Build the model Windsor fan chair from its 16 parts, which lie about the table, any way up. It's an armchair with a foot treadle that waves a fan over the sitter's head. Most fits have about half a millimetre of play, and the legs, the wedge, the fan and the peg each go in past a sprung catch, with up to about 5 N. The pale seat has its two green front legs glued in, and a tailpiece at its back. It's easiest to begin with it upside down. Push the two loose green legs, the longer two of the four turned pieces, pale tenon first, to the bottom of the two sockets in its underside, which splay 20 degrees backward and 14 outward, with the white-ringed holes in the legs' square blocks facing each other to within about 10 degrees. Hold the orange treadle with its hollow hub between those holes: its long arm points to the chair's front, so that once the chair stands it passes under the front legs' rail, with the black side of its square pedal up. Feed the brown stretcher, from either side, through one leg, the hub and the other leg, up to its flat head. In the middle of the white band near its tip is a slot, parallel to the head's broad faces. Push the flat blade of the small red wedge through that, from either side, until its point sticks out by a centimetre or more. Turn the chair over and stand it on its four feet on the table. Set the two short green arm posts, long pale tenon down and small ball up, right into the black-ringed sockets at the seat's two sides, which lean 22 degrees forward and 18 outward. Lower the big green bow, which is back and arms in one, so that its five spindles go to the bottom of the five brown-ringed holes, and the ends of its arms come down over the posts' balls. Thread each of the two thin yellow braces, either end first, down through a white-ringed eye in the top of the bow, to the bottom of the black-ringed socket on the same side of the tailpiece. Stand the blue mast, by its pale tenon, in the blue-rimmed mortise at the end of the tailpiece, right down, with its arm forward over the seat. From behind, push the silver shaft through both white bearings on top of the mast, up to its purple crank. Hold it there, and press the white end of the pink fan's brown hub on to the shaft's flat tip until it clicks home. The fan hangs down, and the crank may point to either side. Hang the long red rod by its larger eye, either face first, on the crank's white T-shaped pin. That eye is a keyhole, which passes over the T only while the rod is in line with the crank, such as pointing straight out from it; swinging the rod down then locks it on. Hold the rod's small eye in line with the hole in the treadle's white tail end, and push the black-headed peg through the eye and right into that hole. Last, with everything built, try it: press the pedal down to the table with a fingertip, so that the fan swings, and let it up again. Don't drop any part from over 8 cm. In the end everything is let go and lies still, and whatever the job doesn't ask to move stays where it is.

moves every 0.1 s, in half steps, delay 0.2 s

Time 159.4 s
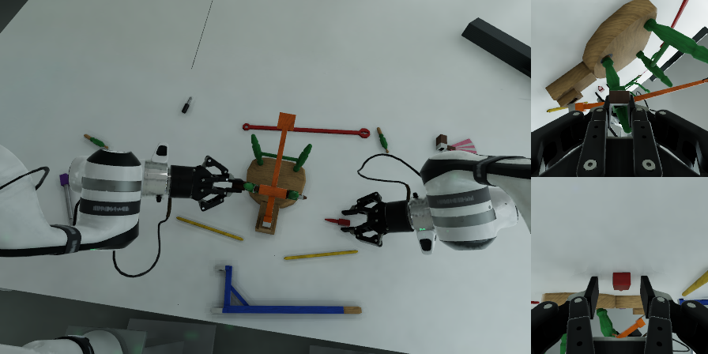C563 R558689313425565514480499402044e597550235 L490665330591539510518439577022e408548254

R499490494
R499490494
R499490494
R499492494
R499496492
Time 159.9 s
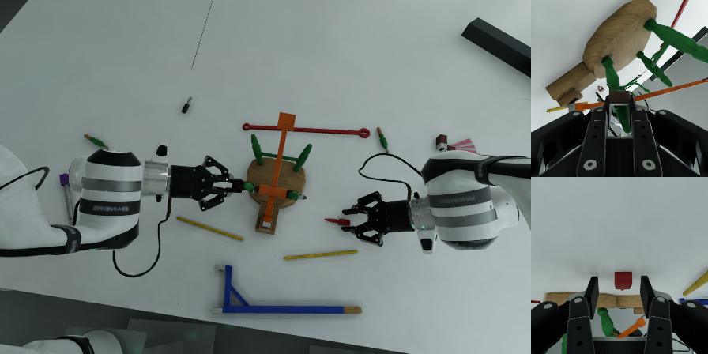C563 R558689314425565515480499402044e597550235 L490665330591539510518439577022e408548254

R499498492
R499500492
R499500496
hold
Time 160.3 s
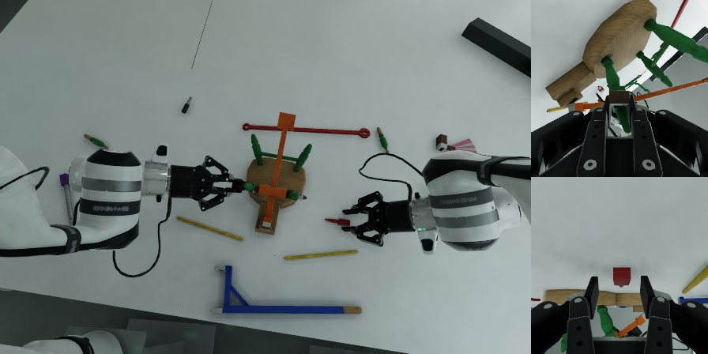C563 R558688313425564515480500402044e597550234 L490665330591539510518439577022e408548254

hold
R500500500500500500460
R500500500500500500460
R500500500500500500460
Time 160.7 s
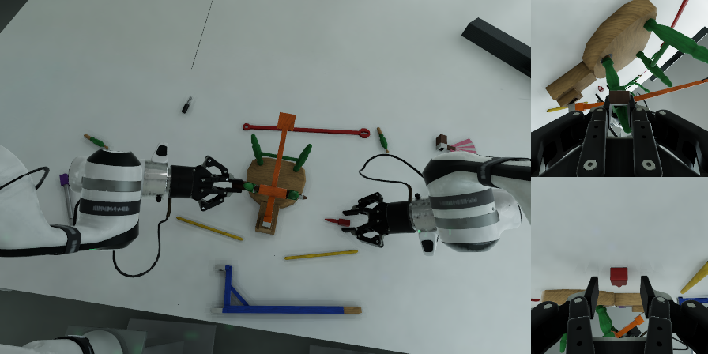C563 R558688313425564515480500402044e597549234 L490665330591539510518439577022e408548254

R500500500500500500471
R500500500500500500485
R500500500500500500485
R500500500500500500485
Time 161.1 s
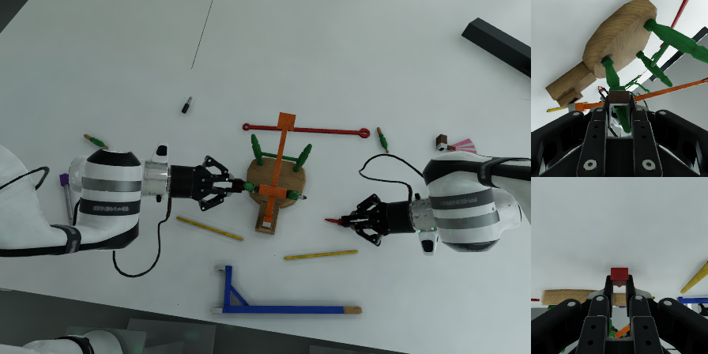C563 R558688313425564515480500402015e597549234 L490665330591539510518439577022e408548254

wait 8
R500492500
R500484500
R501466508502496500490
R503450516502492500490
R501444534506478497490
R501444555507468495490
